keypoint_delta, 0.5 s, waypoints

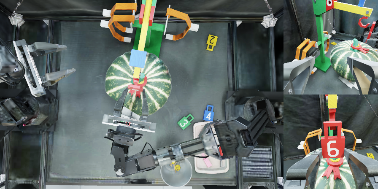R -20 547 56, 17 0 99, 99 1 -17, 41. L -213 518 147, 90 27 35, 37 0 -93, 62. Camera 853, 0 100 9, 100 0 0

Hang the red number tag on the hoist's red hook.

R499496502514501497493501500 L502499501501503494498502503
